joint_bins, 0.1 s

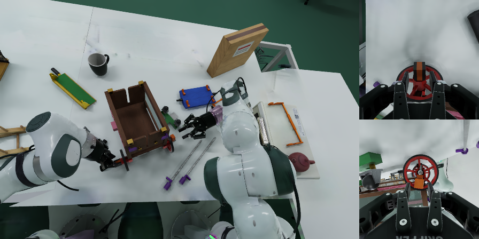R joints -133 -44 123 -113 80 61 40, 458 -162 81, -43 86 -28, -90 -37 24, 38. L joints -8 -20 -24 -155 -50 133 -107, 324 134 79, -9 -44 -90, 88 38 -27, 39. Camera 150 11 868, 43 -18 -89, -2 -98 19

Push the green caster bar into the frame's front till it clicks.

134 130 122 132 124 135 128 113 128 128 128 128 128 128 128 112
